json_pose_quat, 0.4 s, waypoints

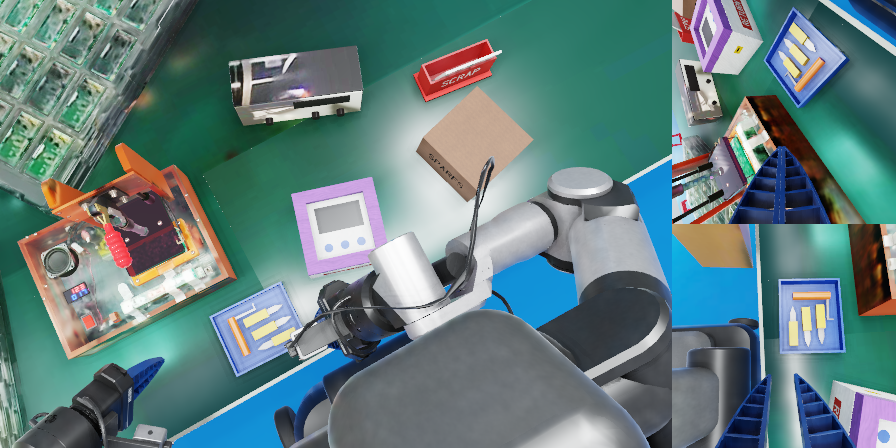R 163 36 147, 1 49 -87, 100 -4 -1, 22. L 251 297 163, 25 -63 -73, -55 53 -64, 0. Camera 179 2 1071, 14 -8 -99, -49 -87 0
{"right": {"position": [0.163, 0.036, 0.147], "rotation": [0.178, -0.698, -0.670, -0.180], "gripper": 0.022}, "left": {"position": [0.251, 0.297, 0.163], "rotation": [0.012, -0.320, 0.875, -0.364], "gripper": 0.000}}

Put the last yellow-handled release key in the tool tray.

{"right": {"position": [0.165, 0.032, 0.156], "rotation": [0.174, -0.696, -0.672, -0.185]}, "left": {"position": [0.250, 0.298, 0.163], "rotation": [0.014, -0.321, 0.876, -0.361], "gripper": 0.040}}
